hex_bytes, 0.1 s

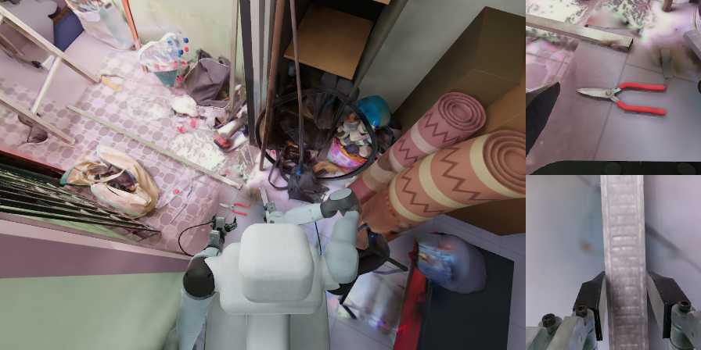R 53 1533 299, -8 96 26, 97 1 26, 32. L -187 1362 273, 11 61 79, 99 -2 -12, 101. Camera 1643, 1 94 35, 100 -1 0

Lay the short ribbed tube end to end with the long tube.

85F81D81D84A80271CFFF800800800800800800000
